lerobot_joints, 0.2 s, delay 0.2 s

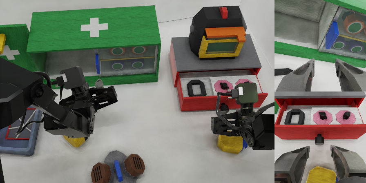R joints 22 15 70 27 -42 -4, 300 -238 68, 71 -2 -70, -2 -100 0, 47. L joints -30 20 54 -31 -51 -9, 394 148 122, 90 -8 -43, 3 -97 25, 32. Camera -104 59 826, 55 -4 -83, -7 -100 0
{"right_j1.pos": 22.2, "right_j2.pos": 14.9, "right_j3.pos": 70.5, "right_j4.pos": 27.3, "right_j5.pos": -41.7, "right_j6.pos": -4.0, "right_grip.pos": 67, "left_j1.pos": -30.2, "left_j2.pos": 19.8, "left_j3.pos": 53.5, "left_j4.pos": -31.0, "left_j5.pos": -51.1, "left_j6.pos": -8.9, "left_grip.pos": 46}

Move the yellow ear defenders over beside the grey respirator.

{"right_j1.pos": 23.7, "right_j2.pos": 12.4, "right_j3.pos": 71.5, "right_j4.pos": 29.0, "right_j5.pos": -40.5, "right_j6.pos": -5.0, "right_grip.pos": 69, "left_j1.pos": -18.1, "left_j2.pos": 3.4, "left_j3.pos": 53.8, "left_j4.pos": -18.0, "left_j5.pos": -6.6, "left_j6.pos": -29.3, "left_grip.pos": 90}
